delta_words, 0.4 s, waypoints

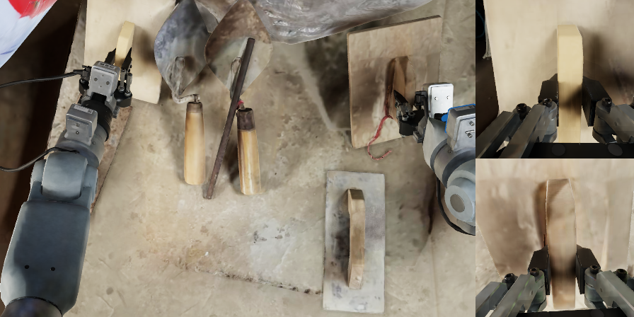R 289 1064 481, -18 60 78, 98 6 17, 21. L -204 1065 566, 21 30 93, 96 13 -25, 19. Camera 1189, 0 95 32, 100 0 0

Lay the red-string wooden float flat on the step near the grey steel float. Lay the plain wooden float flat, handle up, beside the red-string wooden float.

R right 4 up 73 near 18 tipnear 4 close 21 L left 30 up 74 away 7 tipaway 6 tipleft 24 close 19
